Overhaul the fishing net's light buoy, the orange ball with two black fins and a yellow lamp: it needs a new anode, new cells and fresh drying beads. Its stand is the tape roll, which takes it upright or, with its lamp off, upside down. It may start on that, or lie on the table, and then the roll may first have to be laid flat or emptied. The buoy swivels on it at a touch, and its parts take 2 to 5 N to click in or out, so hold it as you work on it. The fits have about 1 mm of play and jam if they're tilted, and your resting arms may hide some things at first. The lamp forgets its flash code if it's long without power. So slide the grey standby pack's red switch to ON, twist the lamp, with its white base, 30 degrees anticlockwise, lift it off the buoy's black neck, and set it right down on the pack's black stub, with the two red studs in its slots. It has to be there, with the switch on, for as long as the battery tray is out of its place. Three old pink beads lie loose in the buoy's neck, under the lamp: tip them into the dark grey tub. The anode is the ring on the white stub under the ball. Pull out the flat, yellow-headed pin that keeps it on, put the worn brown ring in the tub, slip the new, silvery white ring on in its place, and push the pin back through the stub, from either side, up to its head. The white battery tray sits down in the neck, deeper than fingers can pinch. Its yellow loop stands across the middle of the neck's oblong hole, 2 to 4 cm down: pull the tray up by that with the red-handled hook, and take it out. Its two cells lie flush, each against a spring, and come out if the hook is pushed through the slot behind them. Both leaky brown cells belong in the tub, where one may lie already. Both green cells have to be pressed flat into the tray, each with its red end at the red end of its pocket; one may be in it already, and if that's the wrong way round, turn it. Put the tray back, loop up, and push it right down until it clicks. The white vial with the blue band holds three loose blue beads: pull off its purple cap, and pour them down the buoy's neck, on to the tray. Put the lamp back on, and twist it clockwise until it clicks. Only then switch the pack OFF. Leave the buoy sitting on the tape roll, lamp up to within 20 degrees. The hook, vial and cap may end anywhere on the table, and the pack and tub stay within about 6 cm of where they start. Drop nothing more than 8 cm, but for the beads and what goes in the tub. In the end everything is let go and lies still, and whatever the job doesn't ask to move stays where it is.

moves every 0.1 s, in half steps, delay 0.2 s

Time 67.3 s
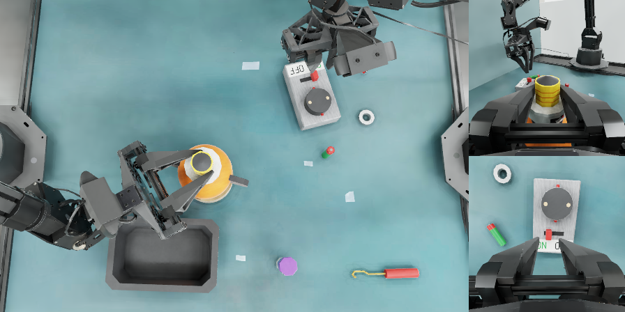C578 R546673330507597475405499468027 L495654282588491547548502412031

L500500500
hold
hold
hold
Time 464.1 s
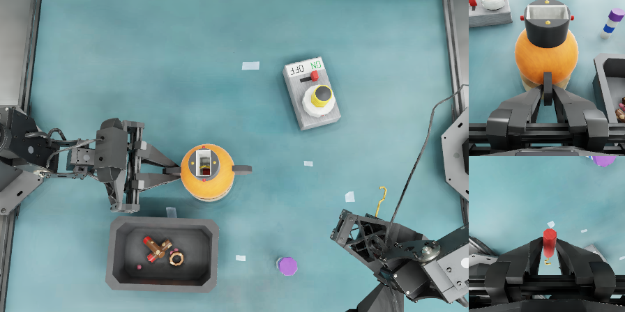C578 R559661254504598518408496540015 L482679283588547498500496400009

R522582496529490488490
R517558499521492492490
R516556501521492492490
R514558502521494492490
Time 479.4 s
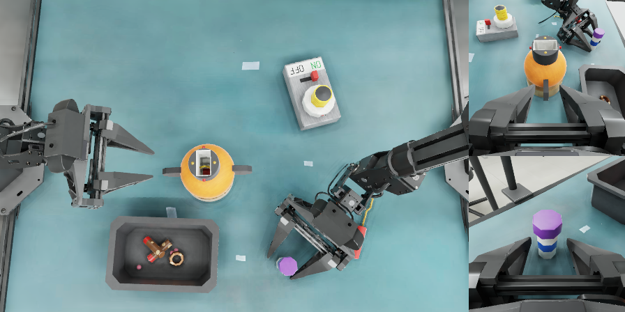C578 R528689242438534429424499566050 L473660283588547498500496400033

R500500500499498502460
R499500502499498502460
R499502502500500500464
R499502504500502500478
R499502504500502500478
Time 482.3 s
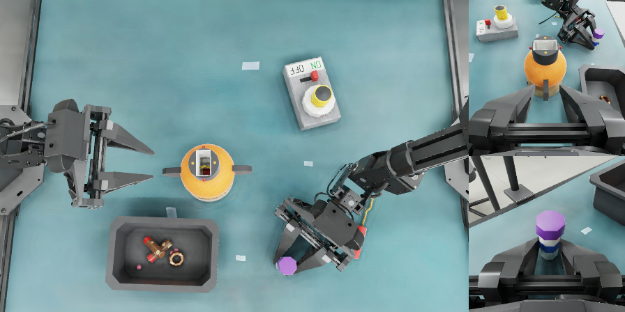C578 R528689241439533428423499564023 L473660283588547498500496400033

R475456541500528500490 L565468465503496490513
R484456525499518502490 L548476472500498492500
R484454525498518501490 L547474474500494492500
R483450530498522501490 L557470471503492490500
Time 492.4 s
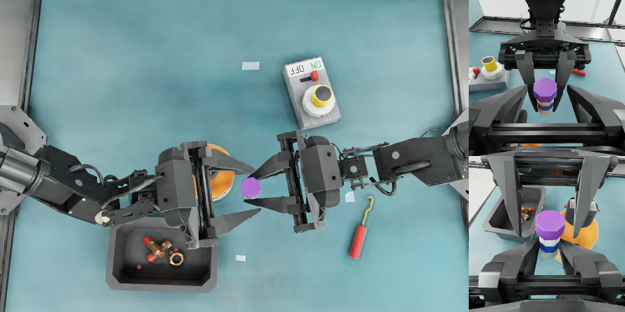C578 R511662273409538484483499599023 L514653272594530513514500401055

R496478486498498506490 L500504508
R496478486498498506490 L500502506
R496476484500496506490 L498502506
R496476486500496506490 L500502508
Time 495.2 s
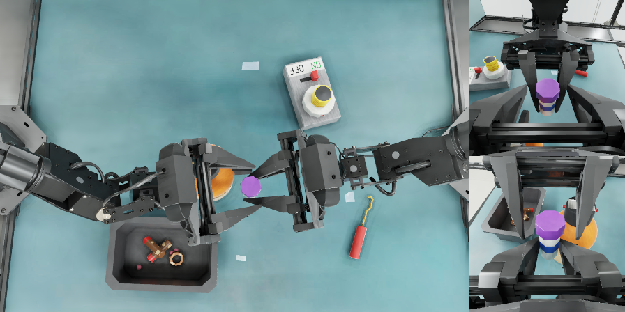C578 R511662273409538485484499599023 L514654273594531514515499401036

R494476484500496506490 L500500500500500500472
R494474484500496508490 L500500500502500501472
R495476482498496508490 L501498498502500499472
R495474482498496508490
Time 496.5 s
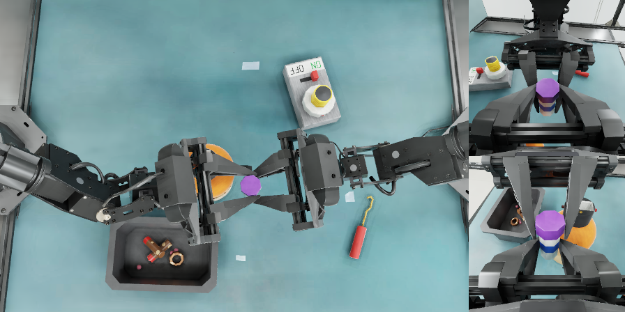C578 R511662273409538486484499599023 L514654274594530515515500401029

R495474482498496508490
R495476482498496508490
R494476484500496506490
R494476484500496506490
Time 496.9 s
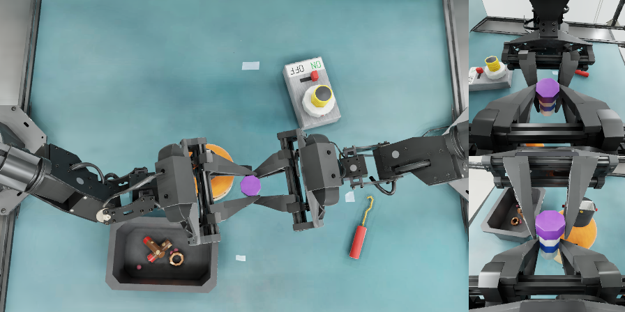C578 R511662273409538485484499599023 L514654274594530514515500401029

R494476484498496508490
R494474484498496508490
R494476484498496508490
R495476482498496508490
R495476482500496506490
R494476484500496508490
R495476482498496508490
R494476484498496506490
R495476482498496506490
R494476484498496508490
R494474484498496508490
R495476482498496508490 L500492500
R494478484498496508490 L500484500
R495480482498496508490 L500478500
R496482484498496506490 L500474500
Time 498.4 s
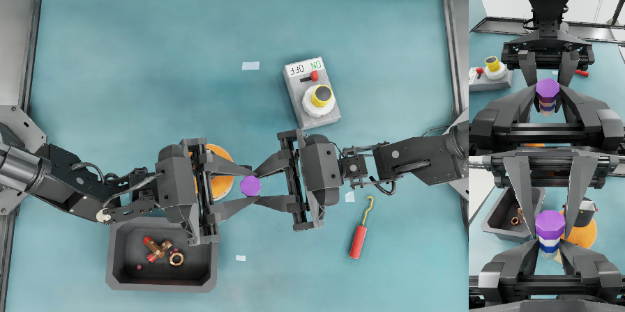C578 R511662273409538485484499599023 L514653274594530514515501401029

R497486482498496506490 L501468498
R499488483499496504490 L502464499
R499492483 L504462499
R501496482 L504458499495500494490
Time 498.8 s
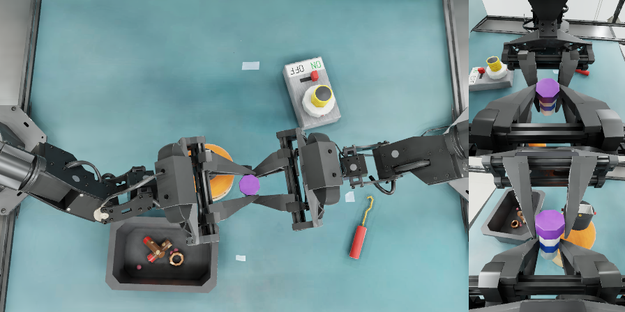C578 R510660273408536485484499599023 L514652274593533515515502401029

R501498482 L504458499496500493490
R503500482 L504454499496500493490
R503502482 L506452500498500491490
R503502482 L505460497498500493490
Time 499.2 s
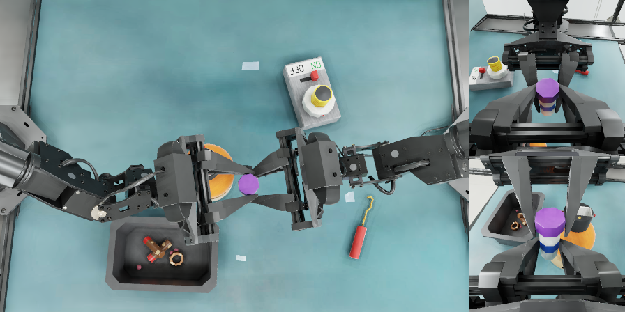C578 R510660273408535485484500599023 L513650274593533514515501401029

R503500482 L505470497
R503498484 L507476498497500495490
R503498484 L507476498497500495490
R503498484 L507478498498500493490
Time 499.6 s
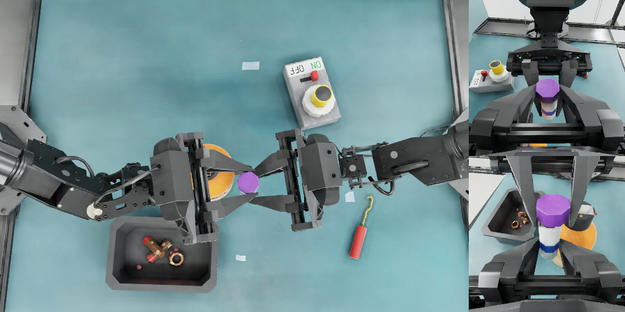C578 R510661273408536485484499599023 L513648274593533514515501401029

R503498484 L507478496498500493490
R503496484 L507478496
R503496484 L507478498
R501496488 L507480498
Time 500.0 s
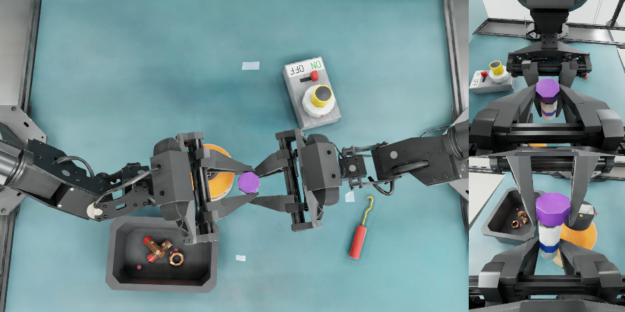C578 R510661272408536484483499599023 L513648274594532514515501401029

R500496494 L507480498
R499496498 L507480498
L507478498
L507480498
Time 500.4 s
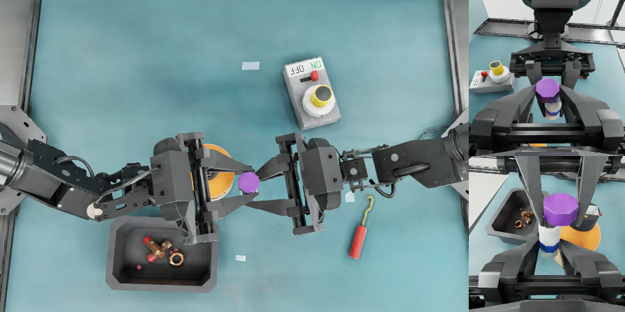C578 R510661271408536484482499598023 L513648274594532514515501401029

L505482497
L504482499
L504484499
L504484499
L505482497
L505482497
L504484499
L504484499
L504484499
L505484497
L504484499
L503488497
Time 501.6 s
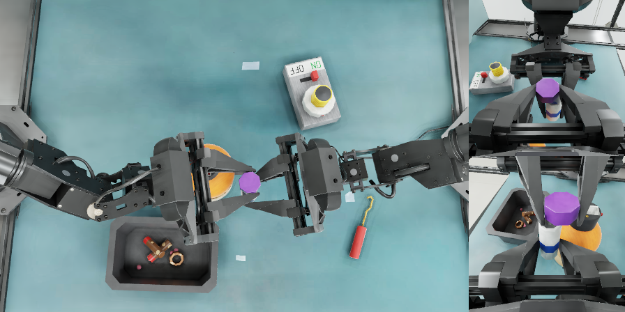C578 R510661271408536483482500598023 L514647274594531514515500401029

L502488499
L502488499
L476476491495500494490
L450466479492502491490
L433466474492502493490
L425474486486498492490
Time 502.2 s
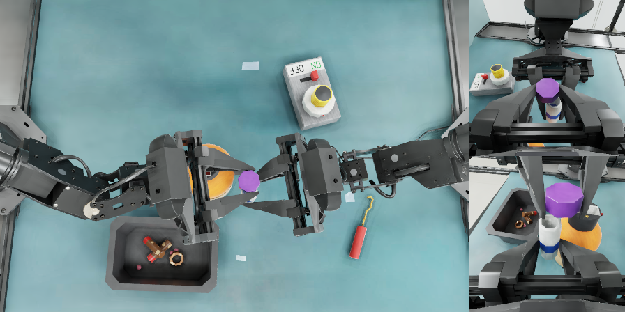C578 R510661271408536483482500598023 L509642273595528514515496401029

L422482508483492489490
L437490517486492492490
R513486506506500502490 L444500534488488492490
R524474511512498501490 L443506546487484494490
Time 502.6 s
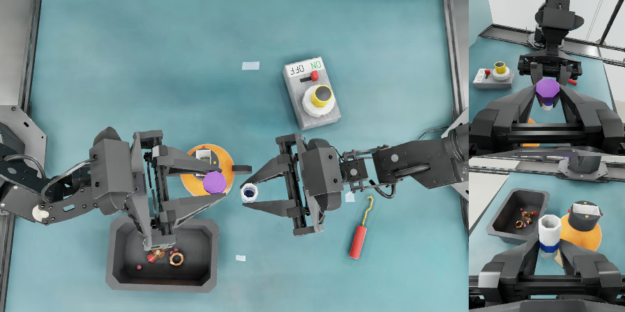C578 R510661271408536483482500598023 L499637273596523515519487403029

R534470512515498500490 L442510554487482494490
R523470515521496498490 L446522557487480496490
R508466515528494496490 L449534560488478499490
R500472513526494495490 L459538555493480502490
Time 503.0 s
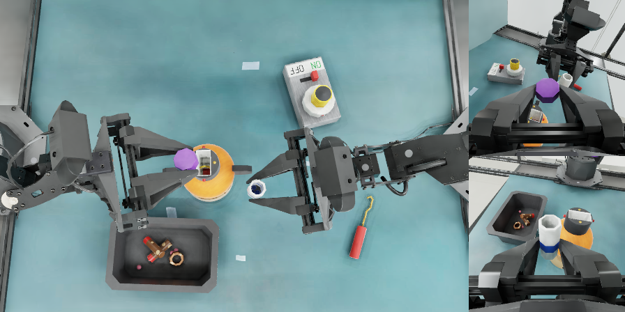C578 R513654273408535485480490598023 L490636282595519523527476407029

R490466514524494497490 L465550556496478505490
R484462518526494497490 L467562555498476508490
R485462523526496497490 L470564552499478510490
R484468525524496495490 L474574546502478515490
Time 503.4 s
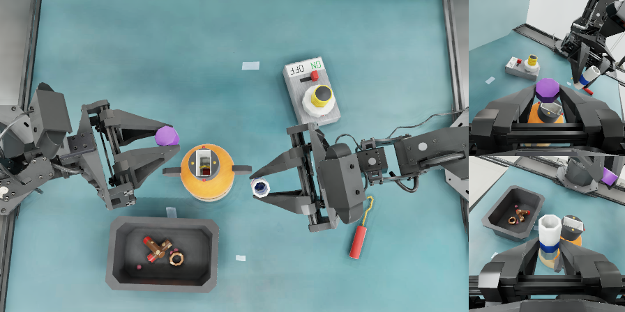C578 R513649274409540486474474593023 L483642291592520534539470413029

R482472526523496492490 L476584547505478518490
R479476529523496492490 L478588548506476521490
R476476532523494492490 L478588548508476521490
R470476537524494490490 L476590547510476522490
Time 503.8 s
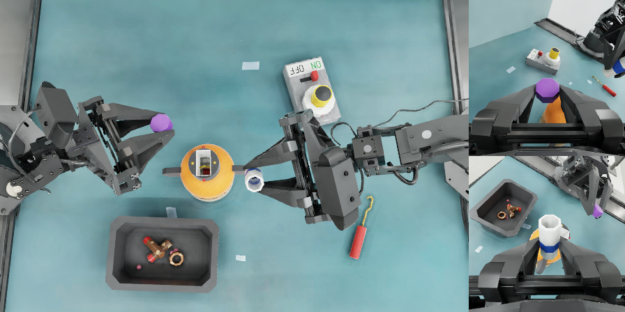C578 R510644277412546489468458585023 L480654299584527548554474420029

R468478538526492491490 L476588547510478522490
R468490537524492488490 L473586548510476522490
R471504535523492486490 L473586550513476520490
R473510534519492485490 L474580546513478520490
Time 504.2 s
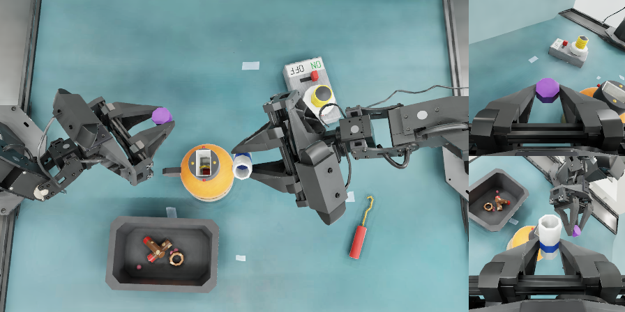C578 R506640282414551491462448577023 L477666306575532558565483426029

R471510535520490483490 L477578543513478519490
R467512540520488483490 L479578542512478516490
R470512539517488484490 L480572540513480514490
R467516540516484482490 L483566530510484509490
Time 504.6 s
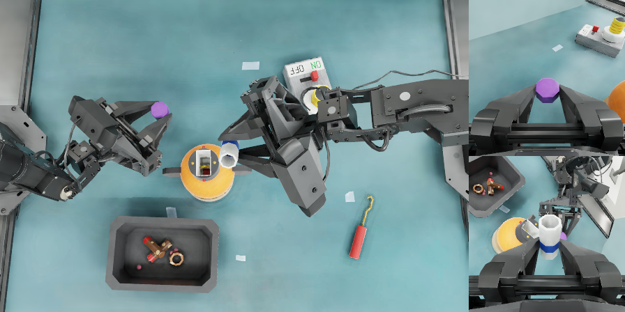C578 R501641288421560492449441563023 L474681313562534570576495435029

R465520540519480478490 L484564520507490506490
R465532540518476476490 L485542514505494506490
R471538535516474475490 L488520511503498505490
R482528526507484483490 L489508509
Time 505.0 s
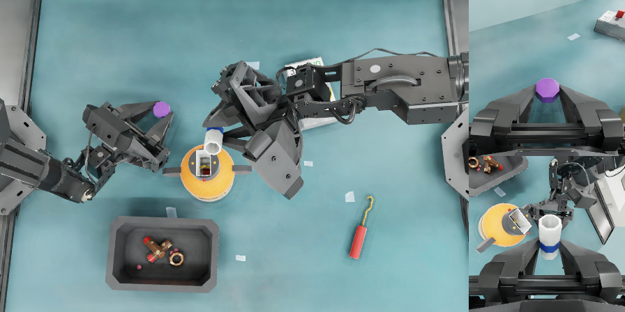C578 R496644293428569490436440548023 L473689315558534574579499439029

R486526519503488488490 L489506507
R487526515503488490490 L488506507
R488526513503488490490 L488506507
R492522514500492492490 L488506507
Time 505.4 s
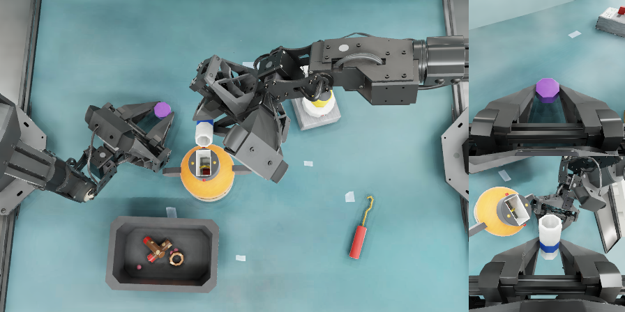C578 R493649296436576487426444537023 L474689316558534574579499439029

R495518511499496496490 L488506507
R497520510 L488506507
R496518507 L488504507
R498520508 L490502505
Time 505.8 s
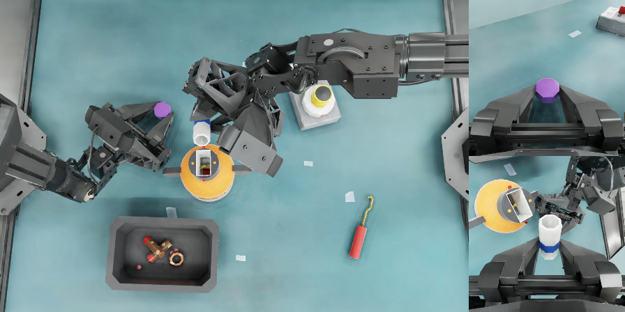C578 R492652297439577485423445533023 L473690316558534574579499439029

R500524508499502496490 L493502504
R502520507 L493502504
R504516507 L493502504
R503510505 L493502504
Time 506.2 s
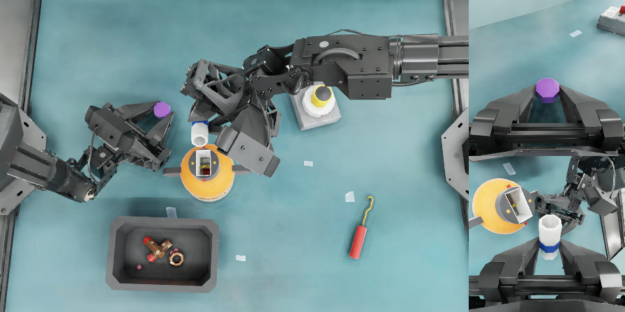C578 R491654297439578485423445532023 L473690316558534574579499439029

R503510505 L493502502
R503510505 L493502502
R503510505 L493502502
R503510505 L493500502
R503508503 L493502502
R503508503 L495500503
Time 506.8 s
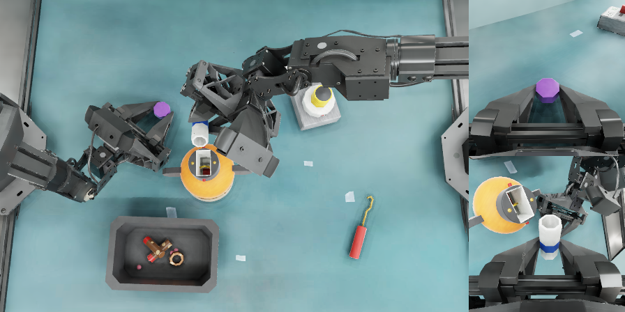C578 R491654297439578485423445532023 L473690316557534575579499439029

R503506505 L493502502
R503508505 L495500503
R503508505 L496500501
R503506505 L495500503
R503506503 L496500501
R503506503 L495500503
R503504503 L495500503
R504504501 L496500501
R502504501 L496500501
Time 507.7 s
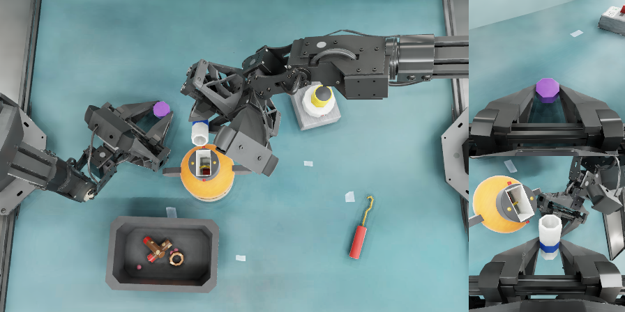C578 R492655298439578485422446533023 L473690316557534575580500439029

R504504501 L495500503
R504504501 L496500501
L495500503
R504504501 L496500501
R504504501 L496500501
L495500503
L495500503
L496500501
L496500501
L493506502
L494512500
L493512502
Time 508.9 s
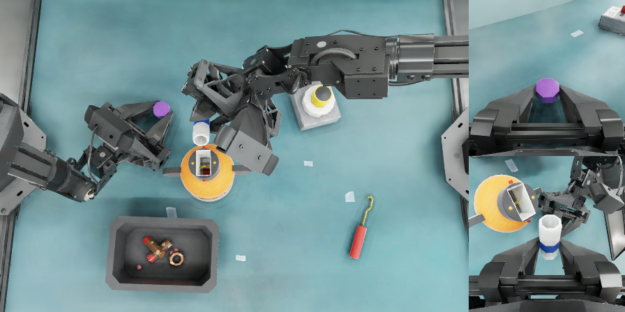C578 R492655298440578485422447533023 L473690316557534575580499439029

L496512501
L496514501
L496512501
L498510499
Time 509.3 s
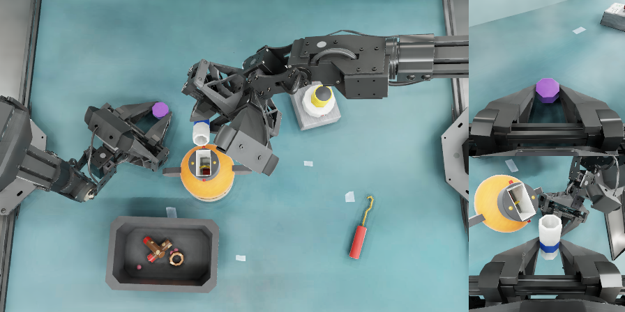C578 R492655298440578485422447533023 L472692317557534575580500440029

L498510499
L500500500
L500500500500500500490
L500500500
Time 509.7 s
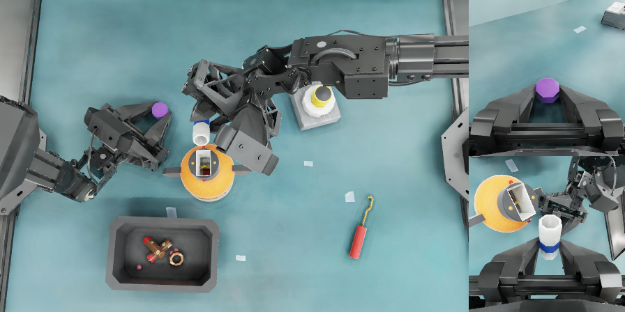C578 R492655298440578485422447533023 L472693317557533575580500439029

hold
L500500500500500500520
L498500499500500500520
L498500499500500500516
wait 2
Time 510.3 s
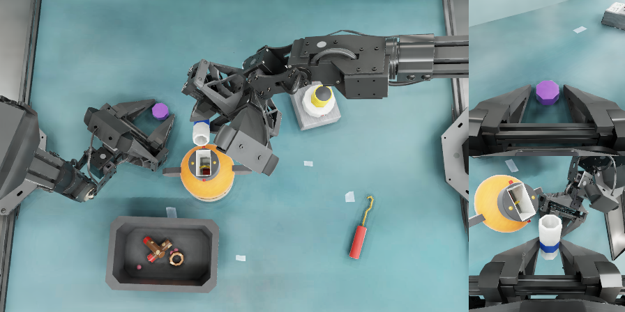C578 R492655298440578485422447533023 L472693317557533575580500439047

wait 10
R500502500516500501490
R501502498533500501490
R501502490543498502490
R501498484547496503490
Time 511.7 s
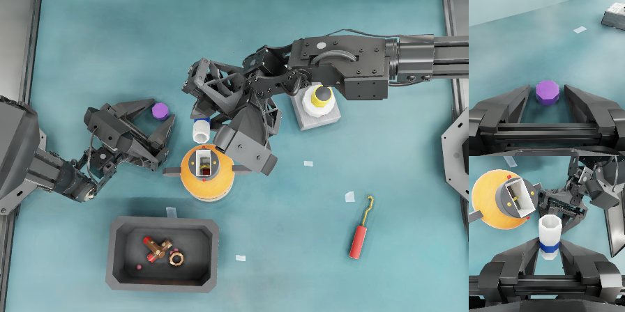C578 R492656300440580493423445531023 L472693317557533575580500439047

R500492485551494505490
R500488492551494505490
R500488494534494504490
R499490496518494503490
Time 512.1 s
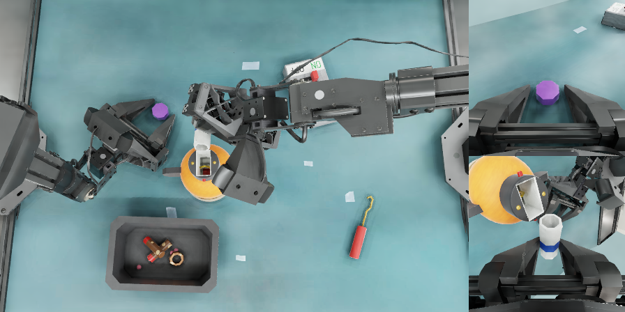C578 R492658298440579514423438515023 L472693317557533575580500439047

R500492500508496502490
R499494502
R500492500
R499492498
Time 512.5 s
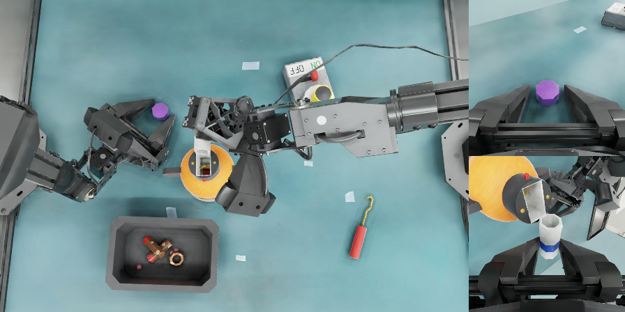C578 R492657298439577519423437509023 L472693317557533575580500439047

R500492500
R500494500
R499492498
R499492498
R499490498
R498490499
R501492498
R500492500
R499492498
R498490499
R498490499
R498490499
R498490499
R499490498
R498490499
R501492498
R499494498
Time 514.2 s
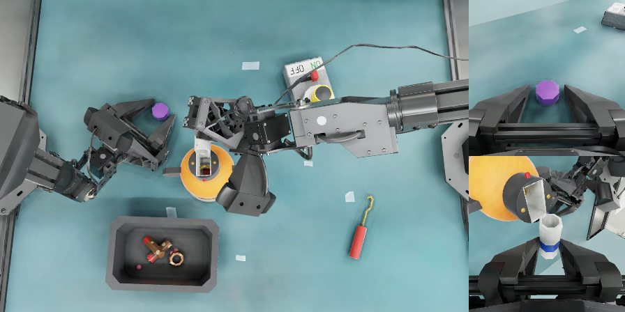C578 R492657298439577519423437508023 L472693317557533575580500440047

R500496500
R500496500
R500496500
R501494498508500500490
R501492498516500501490
R500492492523500500490
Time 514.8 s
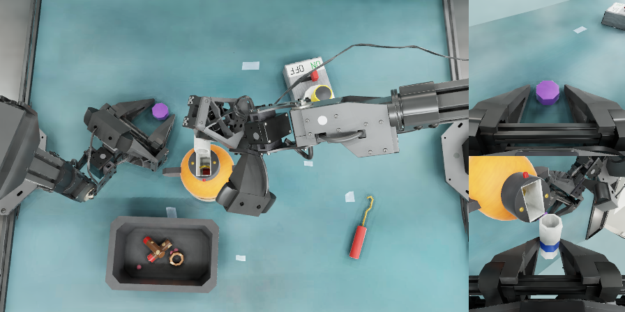C578 R492657298439576520423436508023 L472693317557533575580500440047

R501492490523498500490
R501494490525498501490
R500500494525498499490
R502502494526498497490
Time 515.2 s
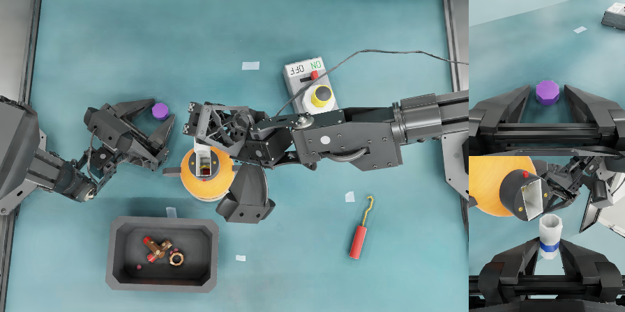C578 R492654297438572530424435501023 L472693317557533575580500440047

R502504494526498497490
R502508494524500497490
R500512494524500497490
R500512494526500495490
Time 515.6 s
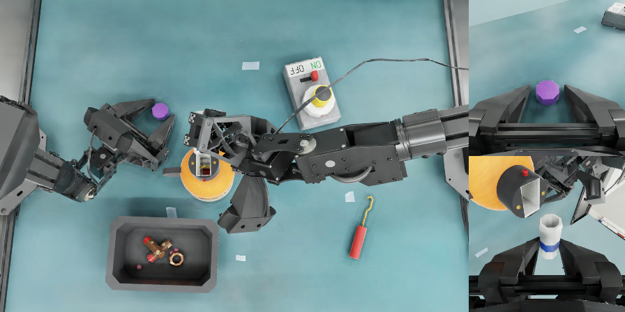C578 R492652297437567539425434491023 L472693317557533575580500440047

R500508494526500497490
R500506494528500498490
R498504491528498498490
R498504493528500498490
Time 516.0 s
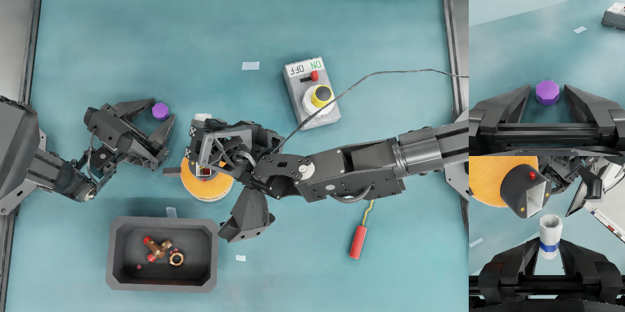C578 R493651296437560550425436482023 L472693317557533575580500440047

R498504493526500497490
R497502491528500498490
R497498491527500500490
R495498490527500500490
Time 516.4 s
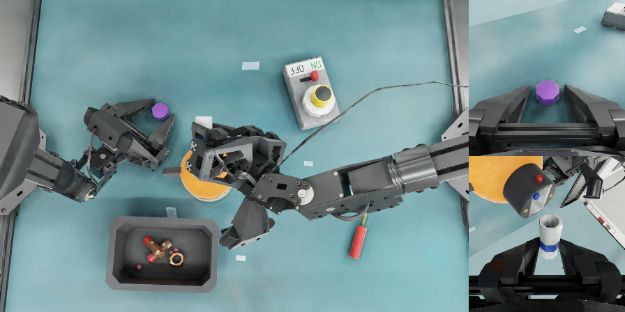C578 R493651295438553558424440473023 L472693317557533575580500440047

R495496490527500500490
R494496492527500500490
R495496490527500500490
R495496488529500500490
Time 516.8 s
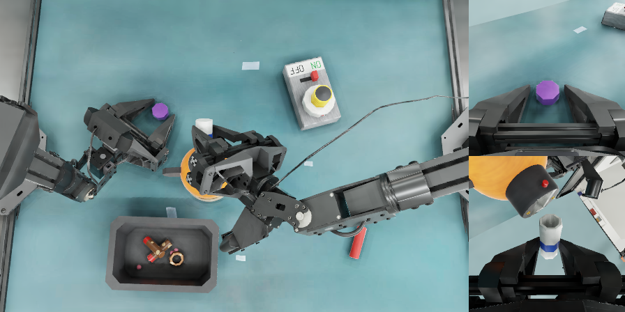C578 R493650294438545564424444466023 L472693317557533575580500440047

R496496486531500501490
R494494486531498501490
R494492486533500501490
R495494490523500500490
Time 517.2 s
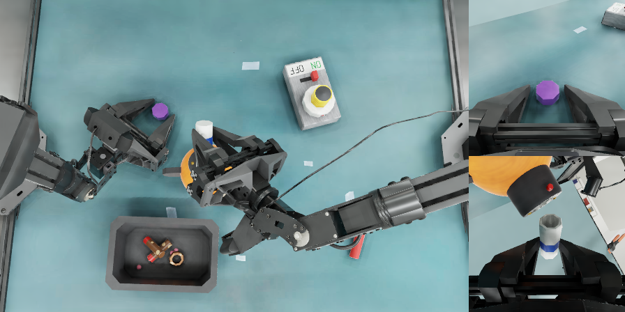C578 R493649292438534570425450457023 L472693317557533575580500440047

R496496493512500501490
R495500494506498500490
R495500496506500500490
R495500496
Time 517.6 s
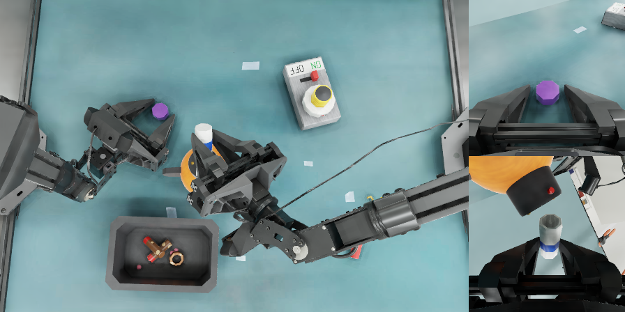C578 R493648291437529573425453454023 L472693317557533575580500440047

R495502496
R495502496
R497502497
R497502497
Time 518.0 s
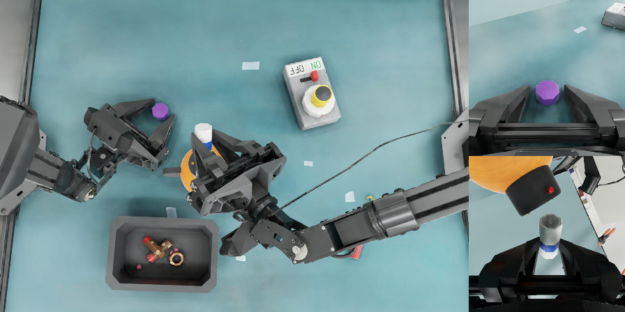C578 R493648292438528573425453454023 L472693317557533575580500440047

R497502497
R497502497
R497502497
R495500496
R497500497
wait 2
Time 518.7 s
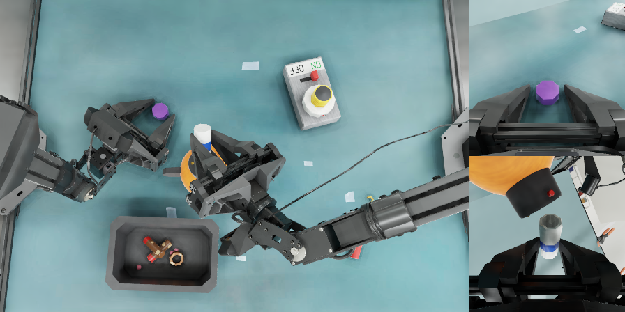C578 R493648291438527573425454453023 L472693317557533575580500440047

hold
R499482504485498500490 L493478489
R499464510469498499490 L487458481
R503456503457496504490 L485440473500504500500
R511456499453494509490 L484436470498506499500
R517472486456492508490 L488428478498514501500
